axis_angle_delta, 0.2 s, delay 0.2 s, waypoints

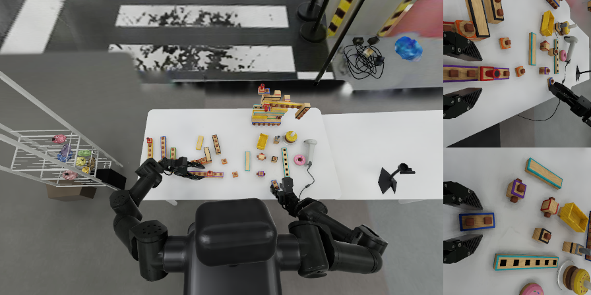R 312 -301 23, 58 10 -81, 16 -99 0, 44. L 393 134 65, -5 -81 -59, -100 5 0, 48. Camera 47 22 1337, 37 0 -93, -2 -100 -1

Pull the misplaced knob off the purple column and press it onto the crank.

right position: -1.0 2.0 3.0; rotation: -0.04 0.08 1.00 5.3; gripper: 4.6
left position: 0.0 0.0 0.0; rotation: 0.48 -0.79 0.38 0.1; gripper: 5.0
